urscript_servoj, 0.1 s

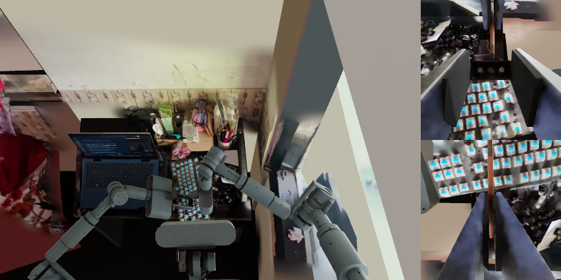R joints 11 95 31 -70 44 104 -31, 460 -16 132, 0 0 -100, 100 0 0, 3. L joints -155 -73 135 -100 -64 62 49, 462 53 124, 0 -81 -59, -100 0 1, 35. Camera 52 -25 1397, 48 -1 -88, -3 -100 0
servoj([0.1882, 1.6513, 0.5487, -1.2134, 0.7708, 1.8166, -0.5497]) # right
rq_move(246) # right
servoj([-2.6995, -1.2760, 2.3608, -1.7453, -1.1201, 1.0839, 0.8574]) # left
rq_move(153) # left

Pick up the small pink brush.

servoj([0.1857, 1.6712, 0.5417, -1.1923, 0.7605, 1.8031, -0.5512]) # right
rq_move(255) # right
rq_move(173) # left
